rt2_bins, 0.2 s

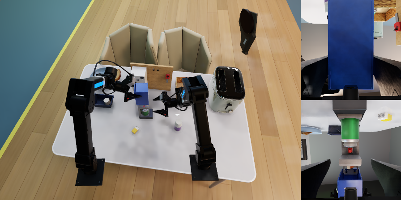R 381 -56 129, 5 96 -26, -100 5 0, 83. L 386 28 286, -4 -91 -41, 100 -5 1, 62. Camera -191 -28 1101, 54 0 -84, -4 -100 -3

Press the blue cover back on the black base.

0 128 128 128 128 128 128 0 128 128 125 128 128 128 189
